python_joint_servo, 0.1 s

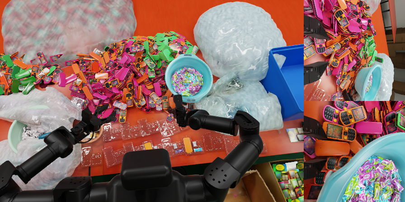R joints -66 -57 104 -107 -105 5 -45, 494 -211 50, 56 6 -83, 9 -100 -1, 51. L joints -32 86 -60 -124 68 6 2, 458 190 211, 66 -56 -50, -64 -76 0, 57. Camera 28 -31 1261, 40 -2 -92, -10 -99 -2
right.servo_j([-1.158, -0.992, 1.811, -1.869, -1.827, 0.094, -0.783])
right.gripper.move(0.051)
left.servo_j([-0.562, 1.495, -1.048, -2.167, 1.186, 0.099, 0.042])
left.gripper.move(0.057)

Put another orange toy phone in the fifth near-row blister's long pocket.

right.servo_j([-1.145, -0.965, 1.815, -1.829, -1.822, 0.085, -0.768])
right.gripper.move(0.050)
left.gripper.move(0.058)
